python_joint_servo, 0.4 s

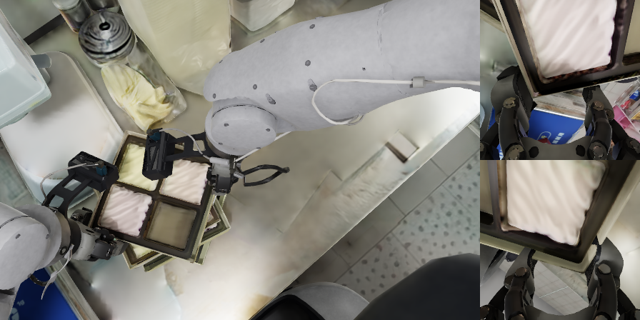R joints -125 81 115 -104 53 -10 34, 389 -89 189, 2 22 -97, 75 -64 -13, 59. L joints -13 -51 12 -92 -9 -14 -69, 424 120 188, -4 -23 -97, -89 -44 14, 58. Camera 225 -2 881, 22 -18 -96, -64 -77 0
right.servo_j([-2.174, 1.411, 2.009, -1.815, 0.930, -0.168, 0.598])
right.gripper.move(0.059)
left.servo_j([-0.229, -0.893, 0.206, -1.601, -0.163, -0.240, -1.213])
left.gripper.move(0.058)

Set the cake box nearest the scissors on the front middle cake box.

right.servo_j([-2.228, 1.431, 2.011, -1.787, 0.921, -0.154, 0.563])
right.gripper.move(0.057)
left.servo_j([-0.218, -0.898, 0.239, -1.586, -0.145, -0.252, -1.167])
left.gripper.move(0.056)
